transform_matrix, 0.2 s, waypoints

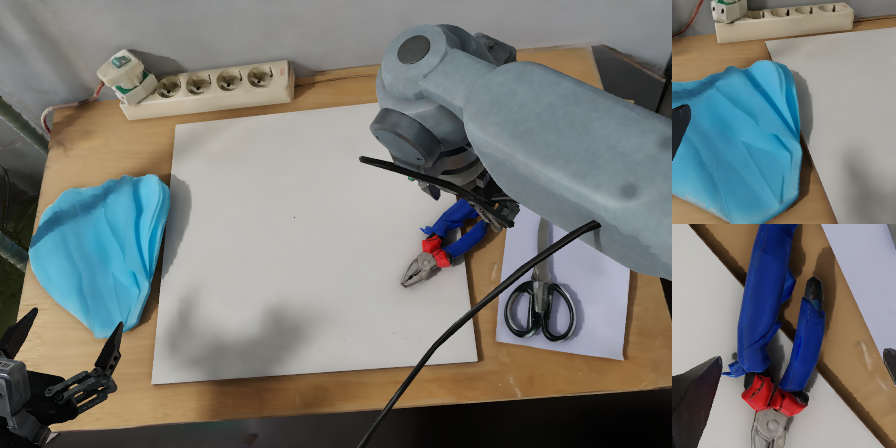R 570 -206 77, 14 -9 -99, -53 -85 0, 78. L 419 208 135, 96 -14 -26, -15 -99 0, 101. Camera 153 -189 849, 46 15 -88, 6 -99 -14
right matrix: 0.835 -0.532 0.144 0.570 -0.524 -0.847 -0.093 -0.206 0.172 0.003 -0.985 0.077; gripper: 0.078
left matrix: 0.257 -0.146 0.955 0.419 -0.038 -0.989 -0.141 0.208 0.966 0.000 -0.259 0.135; gripper: 0.101

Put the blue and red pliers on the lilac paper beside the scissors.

right matrix: 0.780 -0.611 0.134 0.571 -0.603 -0.791 -0.098 -0.194 0.166 -0.004 -0.986 0.061; gripper: 0.079
